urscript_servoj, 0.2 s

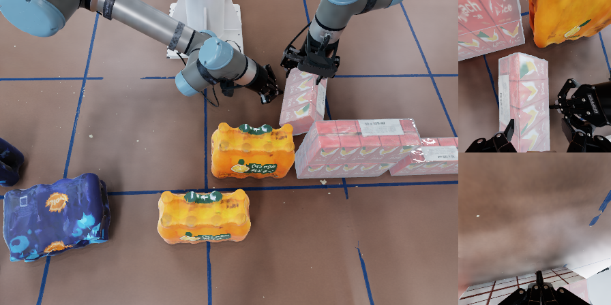R joints 16 -32 51 -21 112 -169, 291 227 30, -11 70 -71, -97 7 23, 0. L joints -27 -98 -121 -96 -110 304, 309 277 112, -1 -4 -100, -28 -96 4, 88. Camera 852 -4 791, -42 7 -90, 6 100 5
servoj([0.2786, -0.5521, 0.8924, -0.3684, 1.9604, -2.9413]) # right
rq_move(255) # right
servoj([-0.4787, -1.7154, -2.1061, -1.6777, -1.9246, 5.3144]) # left
rq_move(0) # left

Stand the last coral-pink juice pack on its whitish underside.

servoj([0.3014, -0.7505, 1.2122, -0.4956, 1.9818, -2.9403]) # right
servoj([-0.4226, -1.8135, -2.1212, -1.5364, -1.8624, 5.2851]) # left
rq_move(1) # left
